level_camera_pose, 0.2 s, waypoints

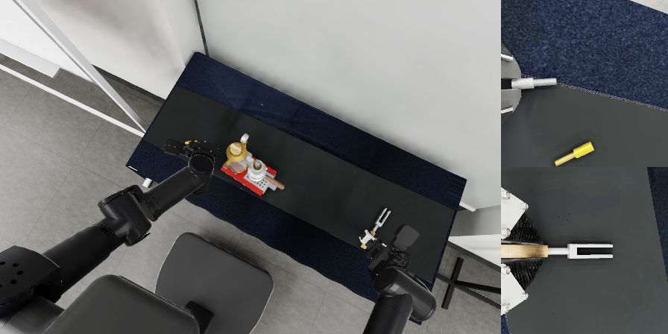R 450 1153 20, 24 92 31, 79 0 -61, 18. L -207 1154 305, -19 98 7, 21 -3 98, 12. Camera 1174, -1 97 25, 100 1 0
R613788255524592531579500439018 L448788326481598507521497598012

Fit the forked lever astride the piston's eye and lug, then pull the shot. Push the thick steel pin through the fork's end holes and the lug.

R613784255524592531579500439000 L448784326481598507521497598000
